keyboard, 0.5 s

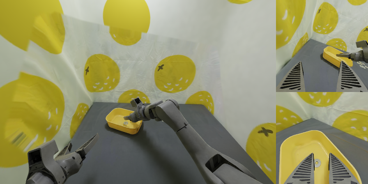R -70 525 620, -50 63 60, 77 0 64, 48. L -238 420 333, -1 36 93, 94 -31 13, 119. Base. Camera 584, 0 47 88, 100 0 0

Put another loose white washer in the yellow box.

R> d66 r73 w6 i5 e3 j5 z5
